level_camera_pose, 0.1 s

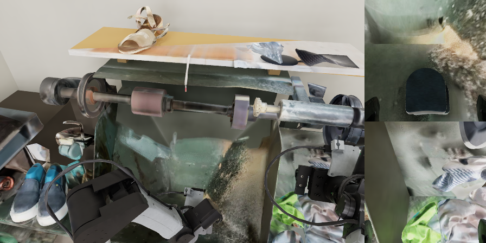R 341 463 370, 14 56 82, 99 1 -17, 98. L 40 752 436, 11 71 70, 99 0 -15, 91. Camera 776, 0 62 78, 100 -1 0
R585616343514556582599501483098 L510688359511571570599500485091

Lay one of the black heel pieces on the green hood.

L509688359512571570599501483091
